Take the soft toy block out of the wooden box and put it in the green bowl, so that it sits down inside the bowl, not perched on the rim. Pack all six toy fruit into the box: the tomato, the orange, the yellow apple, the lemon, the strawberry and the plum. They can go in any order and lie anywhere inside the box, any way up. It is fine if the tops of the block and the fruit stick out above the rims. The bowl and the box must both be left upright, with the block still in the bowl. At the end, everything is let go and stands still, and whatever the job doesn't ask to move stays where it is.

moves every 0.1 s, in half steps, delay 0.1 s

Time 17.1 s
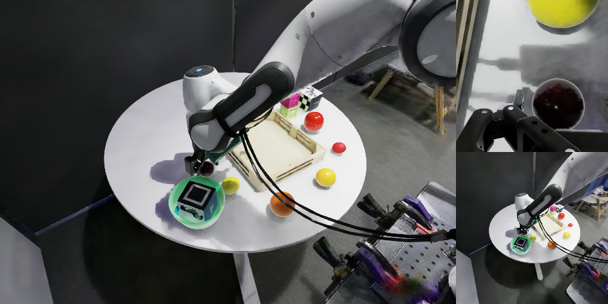C545 R484654380500600499433499425081e570523329

R496500512
R498500511
R500502511
R501504508
R503504508
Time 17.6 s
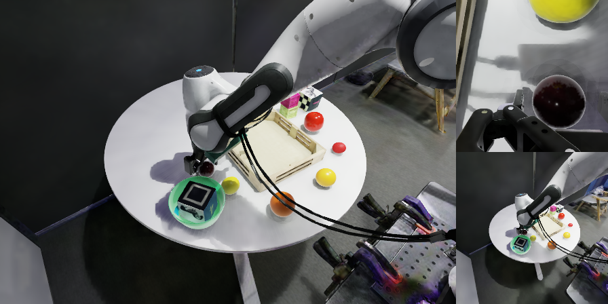C545 R483654381500600499433499426081e570524330

R501504504
R501504502
hold
hold
hold
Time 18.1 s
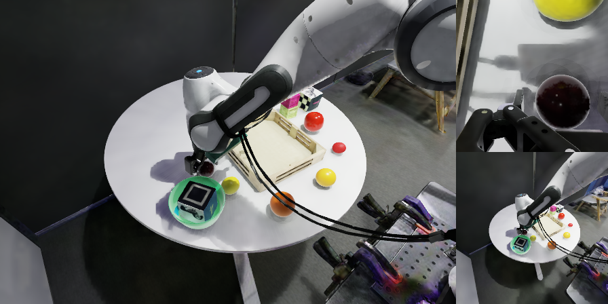C545 R484655382500600500433500425081e569525330

hold
hold
R500498500500500500460
R500498500500500500460
R502498499500500500460
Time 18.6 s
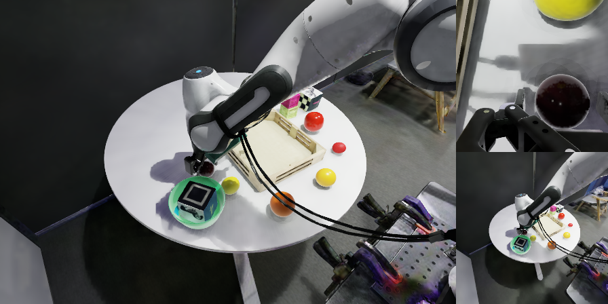C545 R484655382500600500434500425074e569525330

R502498499500500500460
R502498499500500500460
R502498499500500500460
R504486499500498500460
R504472501500498500460
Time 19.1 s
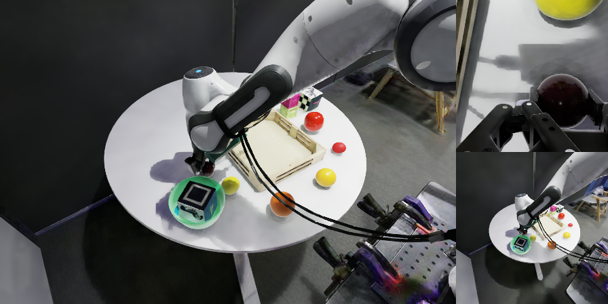C545 R483654382500600500434500425054e570524330

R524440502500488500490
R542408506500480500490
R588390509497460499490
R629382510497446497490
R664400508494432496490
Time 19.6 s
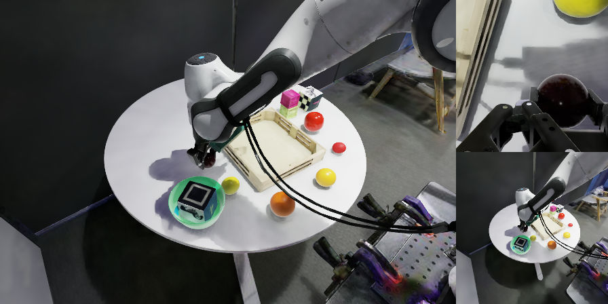C545 R486645386499600503442502418054e573518330

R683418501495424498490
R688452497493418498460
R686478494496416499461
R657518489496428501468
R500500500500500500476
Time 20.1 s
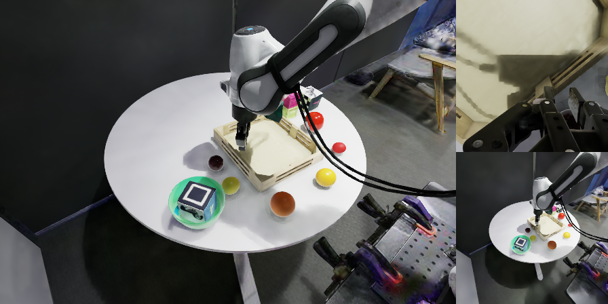C545 R517635393502600501484501401019e589501332

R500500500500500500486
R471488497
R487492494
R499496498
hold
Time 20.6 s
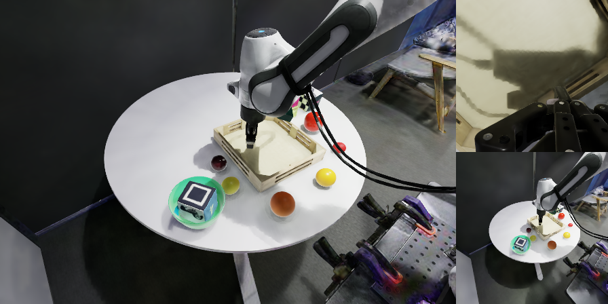C545 R519636393501600501488502401000e592499332

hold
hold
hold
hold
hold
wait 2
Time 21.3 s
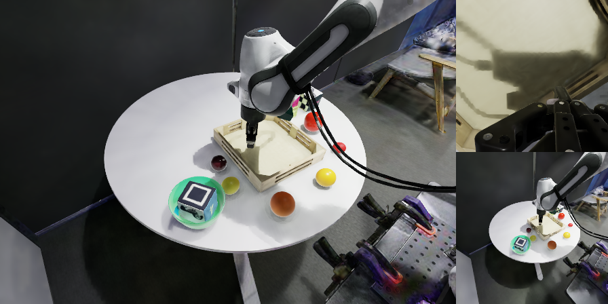C545 R520636393502600501488501401000e592499332

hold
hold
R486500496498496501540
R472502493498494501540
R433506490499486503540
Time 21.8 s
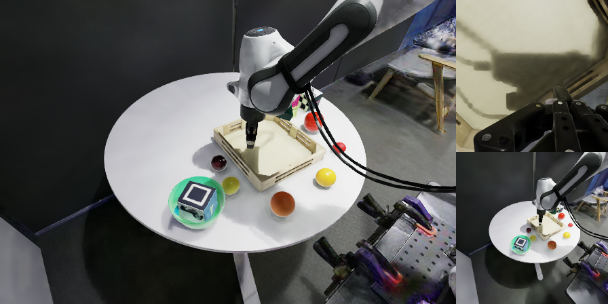C545 R519635393502600501488501401007e591500333

R400512487499478503540
R378518484499474503540
R369524483499472503540
R390530490499478503540
R415532498498482501533
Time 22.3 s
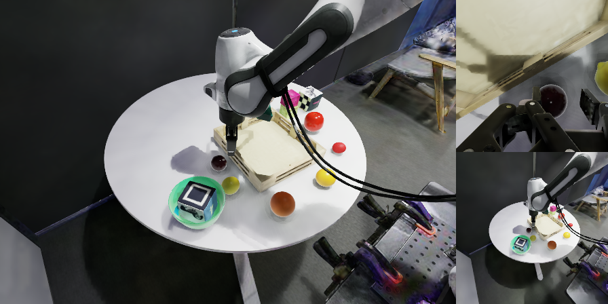C545 R502635389500600500500500400053e586506333

R450526507500488500523
R474520511500492500514
R487512511500494500505
R494508506
R496504506
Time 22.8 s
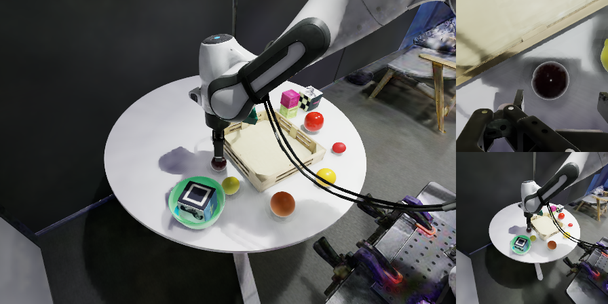C545 R494638388500600499505499400081e581512335

R497504503
R496506501
R498506501
R498504501
hold
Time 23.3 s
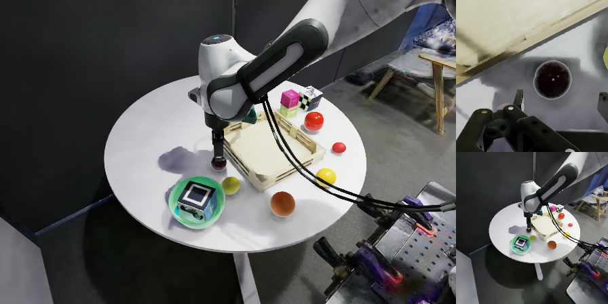C545 R494639389500600499507499400081e581513335

hold
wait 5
R499514503
R496528506
R496558508
R494584508
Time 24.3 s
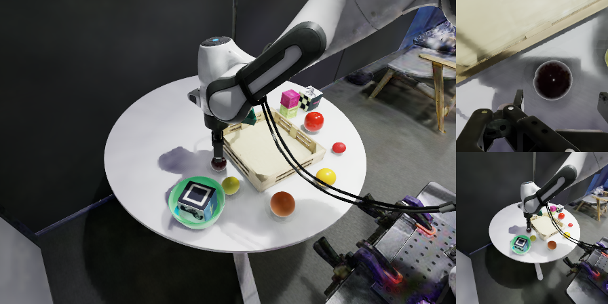C545 R494641389501600499507499400081e580515335

R496586506
R495580504
R491552505504502505500
R487524507505502507500
R486506509505502507500
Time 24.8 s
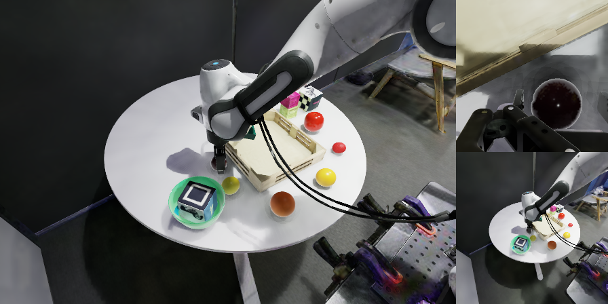C545 R495654388503600498507497400081e577522337

R486498509505502507500
R487498507504502505500
R491500505504502505500
R492500503
R498502501
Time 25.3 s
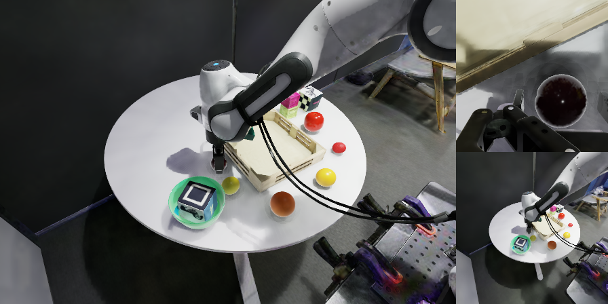C545 R494654389501600499507499400081e577523338

hold
R503504497
R503502497
R503500497
hold
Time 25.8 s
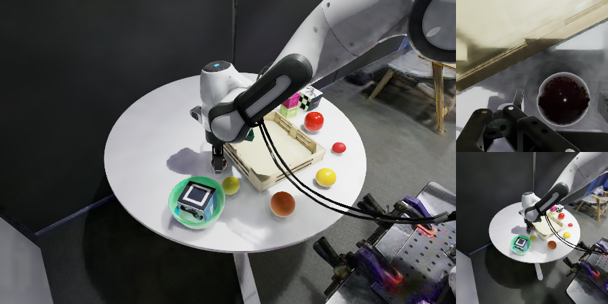C545 R493654390500600500507500400081e577523338

hold
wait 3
R502496499500500500460
R502496499500500500460
R502496499500500500460
R502496499500500500460
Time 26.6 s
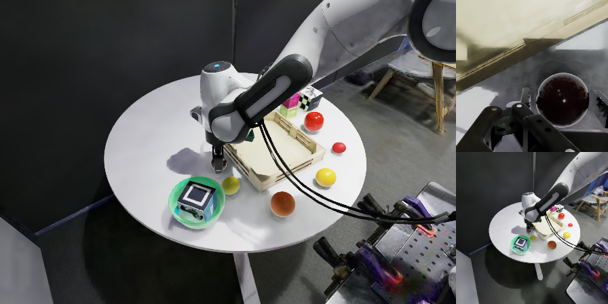C545 R493655389500600500506500400064e577523338

R502496499500500500460
R502496499500500500460
R502486499500500500460
R502472499500500500460
R505436502
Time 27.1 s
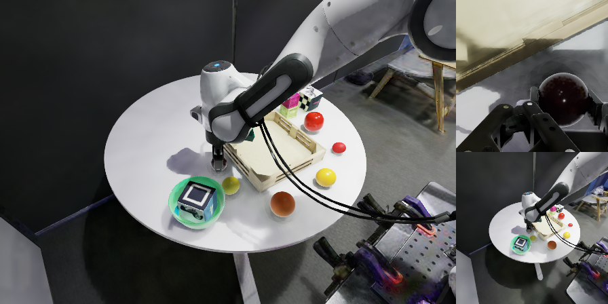C545 R493654389500600500507500400053e578521337

R508402506500498500490
R531372523497492499490
R557356535497486497490
R589378560494474496490
R612408577492466496490
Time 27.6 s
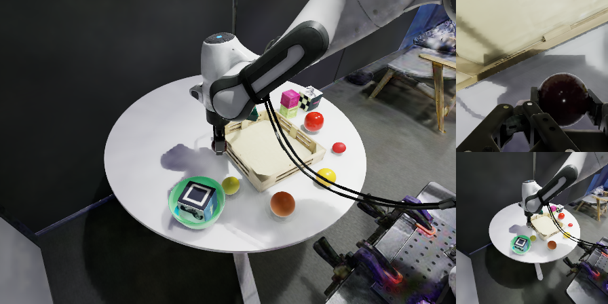C545 R495636395499600504510504401053e582512336

R618468581490464497490
R613518581489464498490
R577570549489472500490
R538602523490480501490
R501614504492486503490
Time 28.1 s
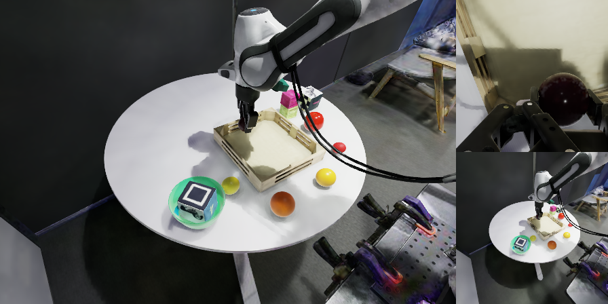C545 R517631412502600502527502404053e592507340

R482618498495490504490
R478596504497492503490
R476574511499494504490
R477550519499496504490
R479536520
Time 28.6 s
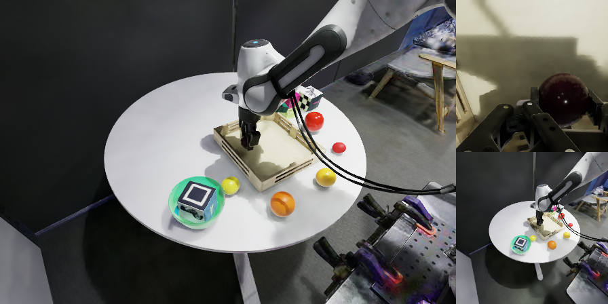C545 R519649409501600500530499405053e591515345

R481522519
R481516519
R483512519
R483512517
R484512516
